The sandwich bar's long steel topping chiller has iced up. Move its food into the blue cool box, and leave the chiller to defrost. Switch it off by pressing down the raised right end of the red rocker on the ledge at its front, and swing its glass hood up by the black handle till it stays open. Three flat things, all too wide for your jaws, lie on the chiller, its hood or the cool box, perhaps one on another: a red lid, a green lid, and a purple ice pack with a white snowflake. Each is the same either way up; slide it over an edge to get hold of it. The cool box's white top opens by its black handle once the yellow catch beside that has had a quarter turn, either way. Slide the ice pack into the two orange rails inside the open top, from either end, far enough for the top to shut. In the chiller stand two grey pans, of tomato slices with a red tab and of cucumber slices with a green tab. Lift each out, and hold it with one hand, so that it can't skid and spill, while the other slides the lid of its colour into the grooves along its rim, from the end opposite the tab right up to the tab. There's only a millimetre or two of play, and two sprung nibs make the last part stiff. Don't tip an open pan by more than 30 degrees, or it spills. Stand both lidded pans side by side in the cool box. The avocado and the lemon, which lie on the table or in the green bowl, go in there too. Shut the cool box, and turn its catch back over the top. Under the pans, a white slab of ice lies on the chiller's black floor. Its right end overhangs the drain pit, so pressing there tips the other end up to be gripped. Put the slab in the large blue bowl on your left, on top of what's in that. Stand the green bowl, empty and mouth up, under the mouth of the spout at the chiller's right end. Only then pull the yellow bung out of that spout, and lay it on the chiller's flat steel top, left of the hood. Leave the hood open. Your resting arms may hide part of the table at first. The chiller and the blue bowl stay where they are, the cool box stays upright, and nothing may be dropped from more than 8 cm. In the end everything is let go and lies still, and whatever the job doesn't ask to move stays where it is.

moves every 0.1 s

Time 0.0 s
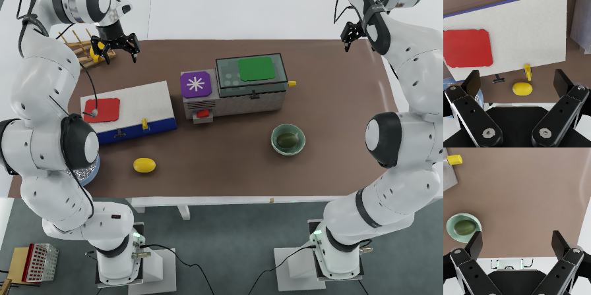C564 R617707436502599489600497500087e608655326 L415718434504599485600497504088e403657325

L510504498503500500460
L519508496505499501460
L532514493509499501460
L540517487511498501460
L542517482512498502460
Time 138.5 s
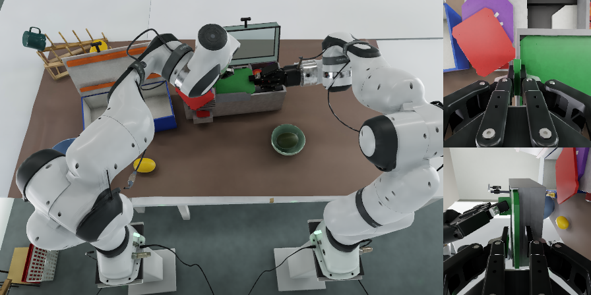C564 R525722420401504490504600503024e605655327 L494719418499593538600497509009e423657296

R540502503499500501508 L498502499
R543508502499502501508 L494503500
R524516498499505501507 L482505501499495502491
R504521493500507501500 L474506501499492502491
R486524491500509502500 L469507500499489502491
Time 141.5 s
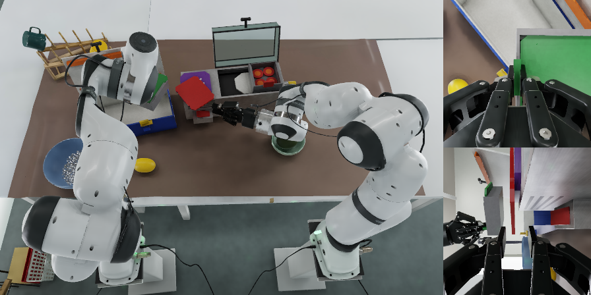C564 R492757415406502533502600500032e592659334 L424735411470594518542496591009e431663280

R504497507 L446505483500479505491
R503499503 L444505483500479505491
L443505482500478505491
L445504482499479506491
L443504482499479506491
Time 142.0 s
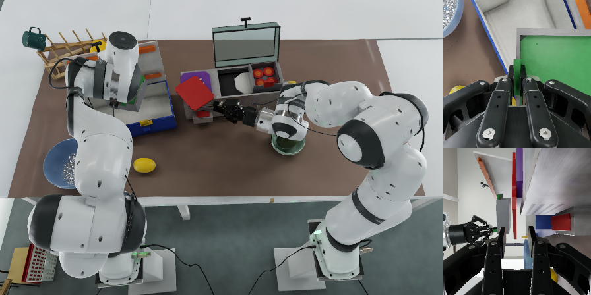C564 R493756417406500535500600500032e592660335 L408739409469594510519496598009e433663283

R500499498 L441504482499478507491
R500499498 L444504482499480507491
R500499498 L442505482498479507491
R500499498 L444506483498480506491
R500499498 L448505484497481506491
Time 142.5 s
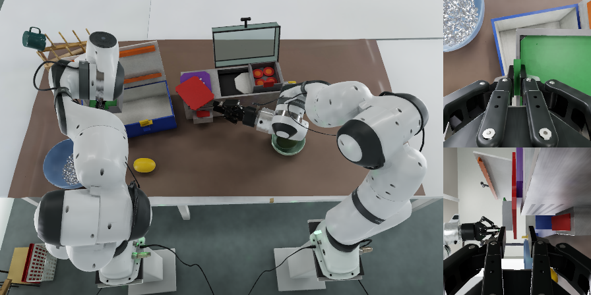C564 R493756417406500535500600500032e592660335 L390741406466594502492495600009e435663288

R500499498 L461512487497484505491
R500499498 L473517490497487505491
R500499498 L482520492497490505491
R500499498 L486518494497492505491
R500500498 L489514496497495506491
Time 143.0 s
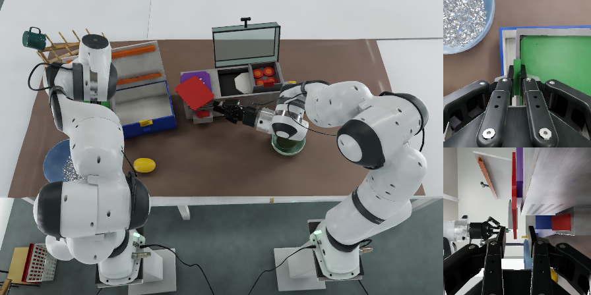C564 R493756417406500535500600500032e592660335 L385747404467594496479496598009e435662292

R500500498 L490510496498497506491
L491509497498498506491
L492508496498499506491
L492508496498499506491
L492508496498499506491
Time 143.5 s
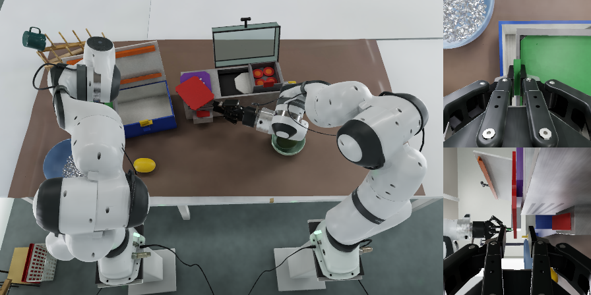C564 R493756417406500534500600500032e592660335 L387750405467594496478497597009e434661293

L490506496498499506491
L489505496498499506491
L487503495498499506491
L486502495498499506491
L486501495498499506491
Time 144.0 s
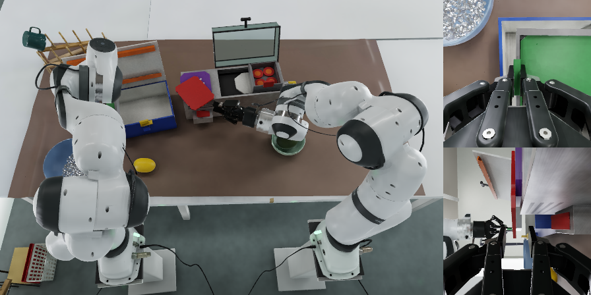C564 R493756416406500534500600500032e592660335 L388751405467594496478497597009e434661293

L486501495498499506491
L489501496498499504491
L493501497499499503491
L496500499
hold
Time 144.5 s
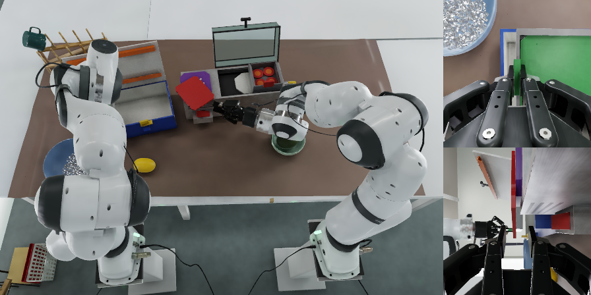C564 R493756416406500534500600500032e592660335 L384752404462592493477497597009e435661294

hold
hold
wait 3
L501508500499499501491
L501517501
L502527501498498502491
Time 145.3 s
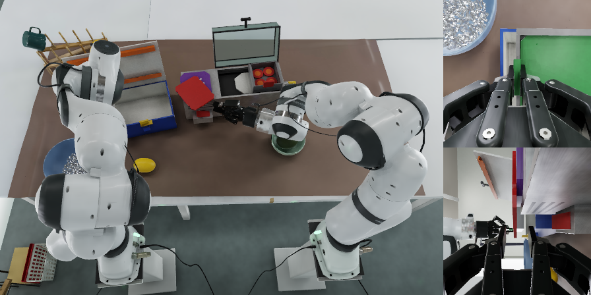C564 R493756416406500534500600500032e592659334 L384754404461592493476497597009e434661295

L501534501
L501536500
L500536500
L498533500
L498529500
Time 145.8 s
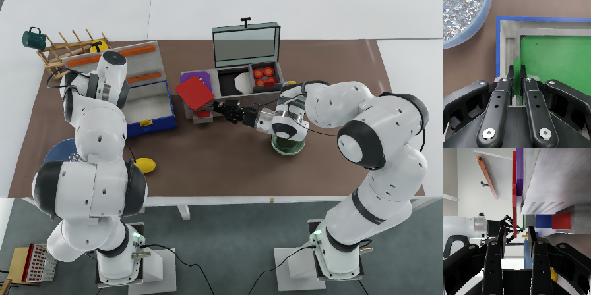C564 R493756416406500534500600500032e592659334 L385765404460591492475498597009e432660300

L498520500
L497516501
L497513502
L497510502
L497510501
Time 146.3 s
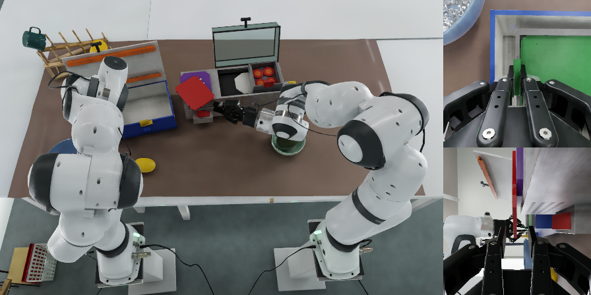C564 R493756416406500534500600500032e592659334 L384771405460591491475498597009e430659304

L497510501
L497510501
L497509501
L498509500
L499510500
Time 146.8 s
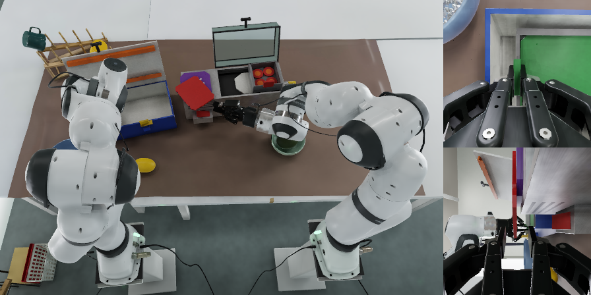C564 R493756416406500534500600500032e592659334 L383774406460591491475498597009e428658307

L499508500
L500506499
L500504499
L500503499
L499502499
L499502499
L499502499
hold
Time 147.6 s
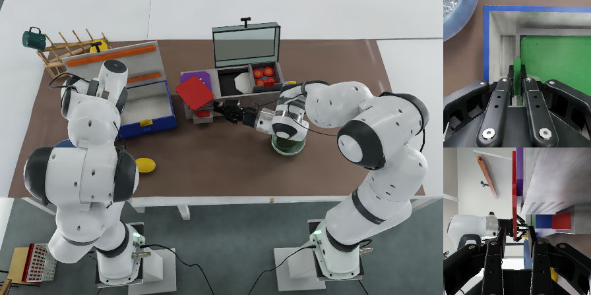C564 R493756416406500534500600500032e592659334 L382776405460591491475499597009e427658308

hold
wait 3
R492499503
R485498505500499501500
R479497507
R474498510
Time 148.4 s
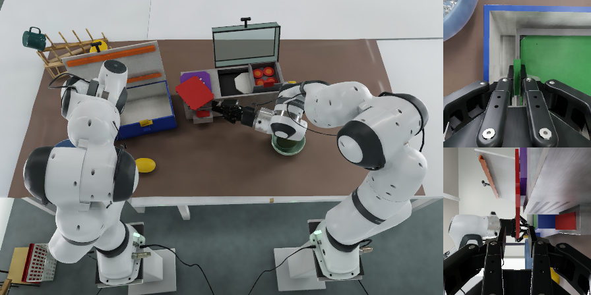C564 R492755416406500534500600500032e592659334 L382776405460591491475499597009e427658308

R472501512
R471505513
R477507512 L500499501500500500514
R484509511 L500499501500500500507
R489509509 L500499501500500500507
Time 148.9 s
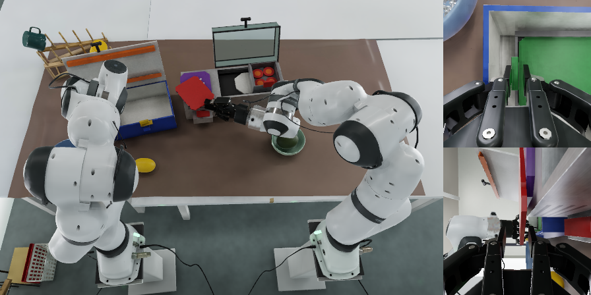C564 R485753418406500534500600501032e590661336 L382776406460591491475498597017e427658308

R492508508 L501500500
R493506507
R493505507
R494505506
R495505505
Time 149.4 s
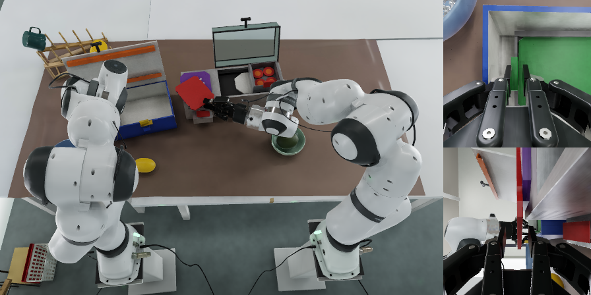C564 R484754419406500534500600500032e589661338 L382776406460591492475498597016e427658308

R497504503
R499502501
hold
R501498499
R502497498 L504490500
R502497498 L508481501
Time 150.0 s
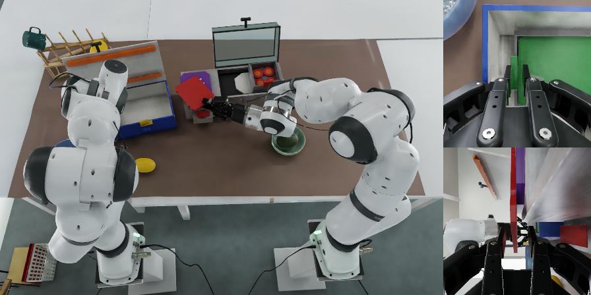C564 R483756420406499534499600499032e588663340 L383776406460591492475498597016e427658308

R502498498501500500468 L510468501
R502498498500500500468 L511457501
R502498498500500500470 L509448499
R502498498500500500487 L507444496
R502499498500500500493 L505448494
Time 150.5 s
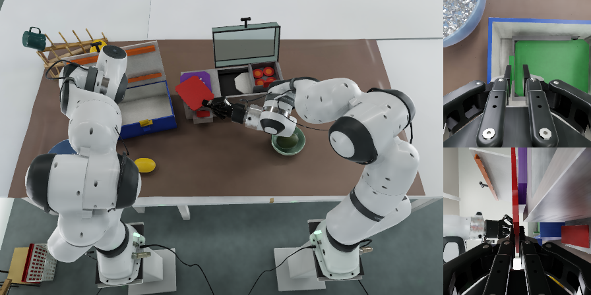C564 R483755420406499534499600500007e588663339 L384761408459591490474499597016e429659303

R502499498500500500493 L507449494
R502499498500500500493 L509450494
R502499498 L510455494500502497500
R502493498 L524465497501502494516
R502486498 L537475500501502491516
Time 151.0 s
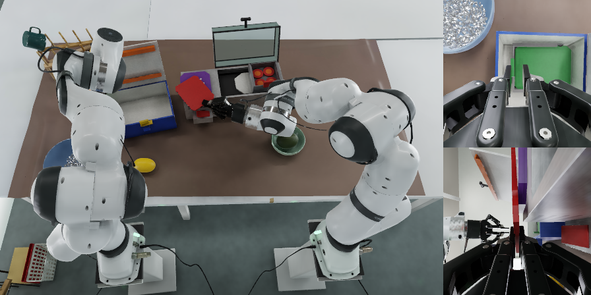C564 R483755420406499534499600500007e589662339 L386745408459591491474498596022e432660298

R502480498 L547482502501503490516
R502474498 L552486503501503489500
R503471497 L554489504501503489500
R504471496 L555492505501502488500
R503477496 L544495503501502490500
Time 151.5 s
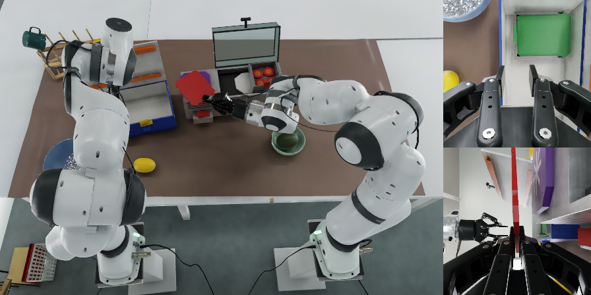C564 R484748421406499535500600502007e590660334 L403740411467594494477498597032e432660296

R510480494498496501493 L545497504501501490500
R517482493498493501493 L548498505501501489500
R524483492498491500493 L554497506500501488500
R522484494498492501493 L545498505500501489500
R530484493499490501493 L547497506499501489500
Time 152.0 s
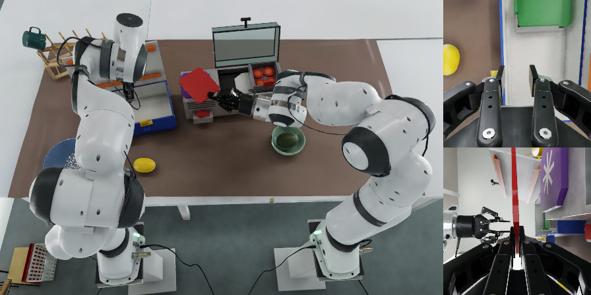C564 R489743420405501530501600501007e593657329 L417738413474597497478498598032e432660296

R536485489499488502493 L549497507499501488500
R544485488499486502493 L555497508499501487500
R537487490498489502493 L546498506499501488500
R538487490498488501493 L547497505499501488500
R538487487498487501493 L549496505499501488500
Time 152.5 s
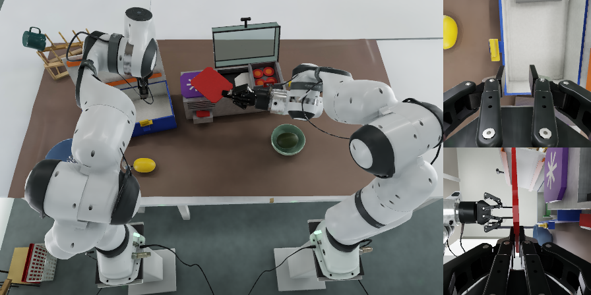C564 R503739418402500518500600501007e598656327 L431736416483598498479498598032e429659298

R542486486498485501493 L555495506500501487500
R535488489498488501493 L547496504499501489500
R537488489498488500493 L548496504499501489500
R538489487498487500493 L550496505499501488500
R543487486498485500493 L555495507499501487500
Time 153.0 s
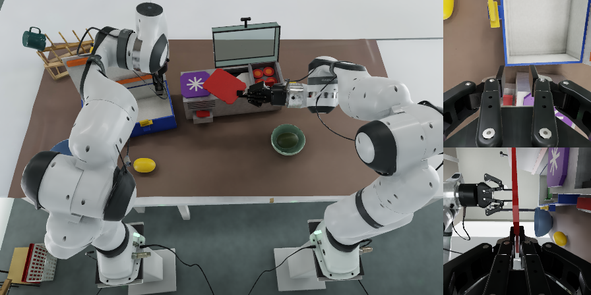C564 R516735415400499504499600501007e602655326 L446734419491600500480498598032e427658302

R536488491498488500493 L546496506499501488500
R538488494498488500493 L548496507500501488500
R538488493498486499493 L550496508500501487500
R543487492497484499493 L556495509500501487500
R536490496497487499493 L547496507500501488500
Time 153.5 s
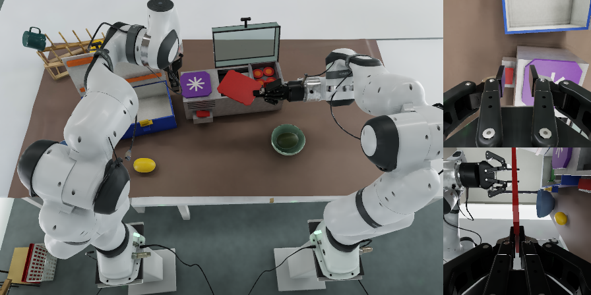C564 R529731412400499492499600502007e605655326 L459733421498600501481499598032e424657306

R538492497497487499493 L548495507499501488500
R539495496497486499493 L549495509500501488500
R544495495497484499493 L554494510500502487500
R537498499497487499493 L543496508500502490500
R540499500496487499493 L542496509500502490500
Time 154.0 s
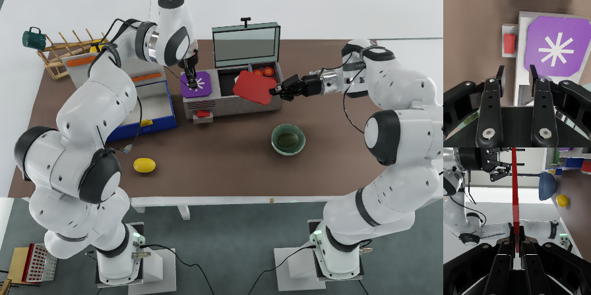C564 R543726409402500479499600503007e608656329 L477731424510599502483499598032e418656314

R542499499496485499493 L544495510500502490500
R547497497496483499493 L550494511500502489500
R540499500496486499493 L543496508499502490500
R542500501496486498493 L546496508498502489500
R544500499496485498493 L548497509498502489500
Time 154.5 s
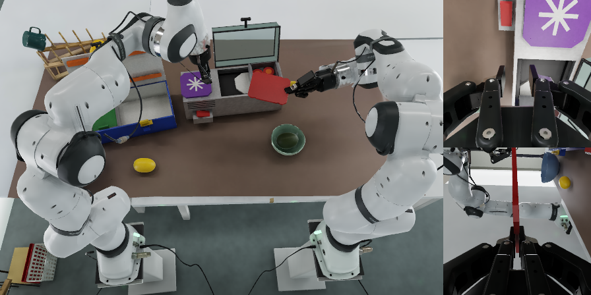C564 R556722407406500466499600503007e611658334 L490728427518598504484499599032e410658325

R549498497496484498493 L553496510499502489500
R542499499496487498493 L545498507499502491500
R544500499496487498493 L545498508499502491500
R546500497496485498493 L546498510500502491500
R551498496496484498493 L551496511500502490500
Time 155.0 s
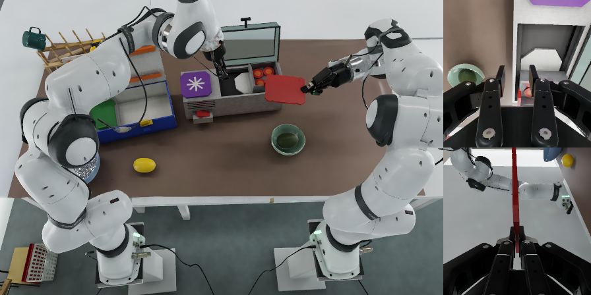C564 R570719405411500454499600501007e614660340 L505726430528596505485499599032e406662337

R544500499497486499493 L543498509500502492500
R542502500497488499493 L545499509499502492500
R541503499498488499493 L546499510500501492500
R543503497498487499493 L552497512500501491500
R537503498498489499493 L544499509500501493500
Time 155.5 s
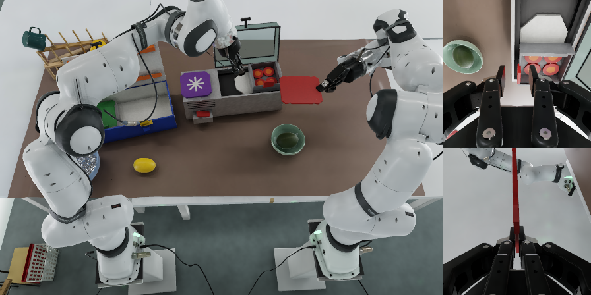C564 R581716404417500444500600501007e617664345 L520724432537593506487499599032e409667345

R533504499498490499493 L546499509500502492500
R530505499498490499493 L548499511500502492500
R531505498498490500493 L552498512501502491500
R527506499498492500493 L543500510500501493500
R522507500498494500493 L545507509500501493500
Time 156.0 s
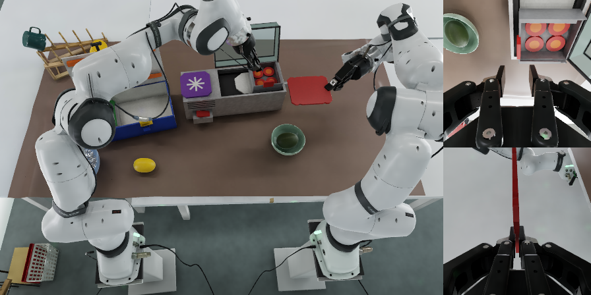C564 R587714403421501439500600501007e618666348 L534722435545589506488499599032e414672353

R518508500497495500493 L544512510500501493500
R515508499497495499493 L538513509500501494500
R515508499497496499493 L531520507500501495500e519514510
R514508499498496499493 L522523506500500496500e515510506
R512507501498497500493 L516524504
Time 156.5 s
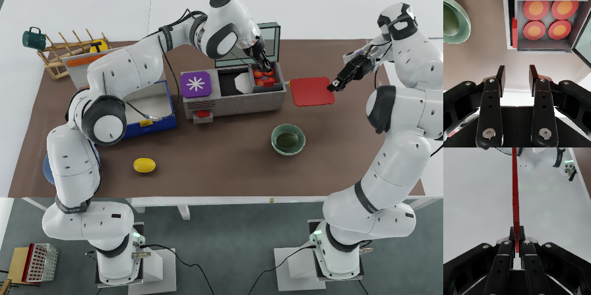C564 R590715403422501437501600500007e619667350 L544728438549587507488499599032e419677357

R508505501 L513521500
R504503501 L511515497
L509515496
R499499499 L507515495
R498497498 L507516495
